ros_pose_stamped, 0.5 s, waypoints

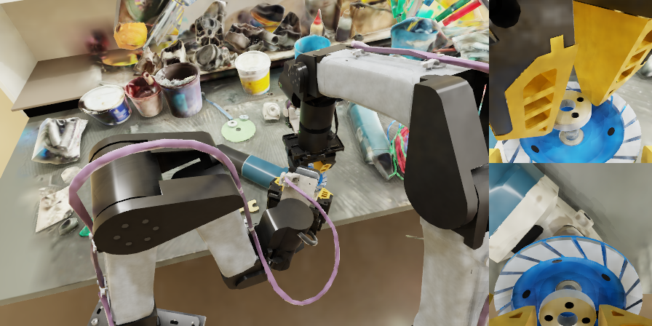R 329 -44 106, 0 -1 -100, 35 -94 0, 27. L 295 -37 90, 95 -25 -20, -26 -97 -1, 67. Camera -74 -5 588, 64 16 -75, 16 -98 -7
right_pose: {position: {x: 0.3293, y: -0.0436, z: 0.1062}, orientation: {x: 0.984, y: 0.180, z: -0.002, w: 0.002}}
right_gripper: {position: 0.0271}
left_pose: {position: {x: 0.2953, y: -0.0370, z: 0.0897}, orientation: {x: 0.766, y: -0.104, z: 0.629, w: 0.081}}
left_gripper: {position: 0.0672}

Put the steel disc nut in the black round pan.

right_pose: {position: {x: 0.3810, y: -0.0487, z: 0.1495}, orientation: {x: 0.983, y: 0.185, z: 0.019, w: -0.003}}
right_gripper: {position: 0.0000}
left_pose: {position: {x: 0.2953, y: -0.0368, z: 0.0886}, orientation: {x: 0.770, y: -0.106, z: 0.624, w: 0.077}}
left_gripper: {position: 0.0927}
